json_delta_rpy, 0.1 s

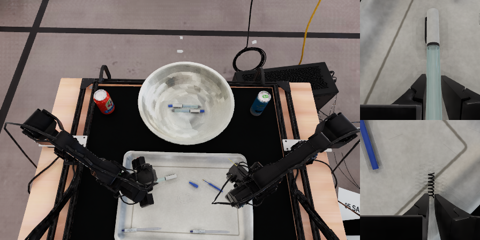R -115 -216 36, 17 12 -98, 72 -69 4, 5. L -107 112 32, 20 -62 -76, -96 -28 -2, 13. Camera -307 12 1024, 43 1 -90, 2 -100 0

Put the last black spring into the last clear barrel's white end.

{"right": {"grip": 0.00}, "left": {"grip": 0.00}}
